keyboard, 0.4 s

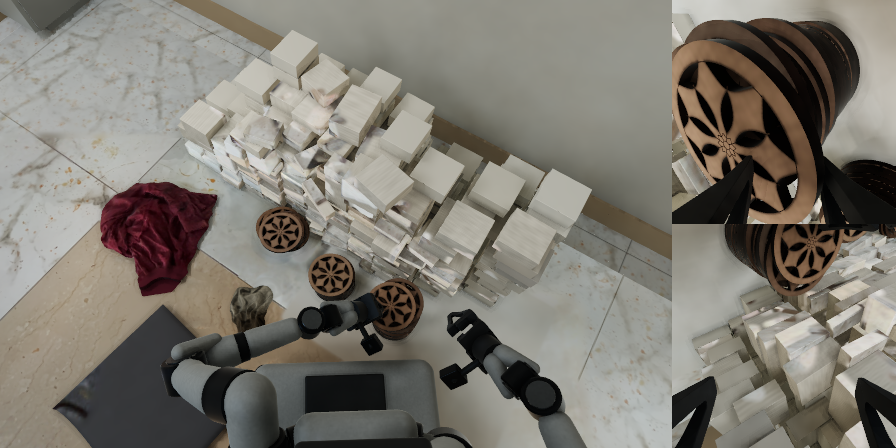R 299 1000 190, -18 82 54, -65 -51 56, 89. L 121 1204 280, 54 81 22, -76 58 -30, 41. Camera 1382, 1 91 41, 100 -1 0

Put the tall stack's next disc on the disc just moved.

L> a3 r22 s2 x41
